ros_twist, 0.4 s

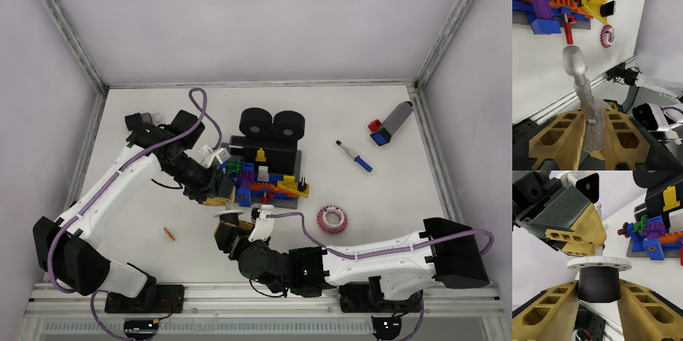R 126 71 216, 74 60 -31, 26 -68 -69, 42. L 181 78 234, -23 -65 -72, -10 -72 68, 21. Camera -159 -4 966, 49 2 -87, 0 -100 -2

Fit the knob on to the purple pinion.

right_twist: {linear: {x: -0.002, y: 0.002, z: -0.001}, angular: {x: 0.00, y: 0.01, z: 0.02}}
right_gripper: {position: 0.000}
left_twist: {linear: {x: -0.018, y: 0.039, z: 0.030}, angular: {x: 0.02, y: 0.08, z: -0.09}}
left_gripper: {position: 0.022}
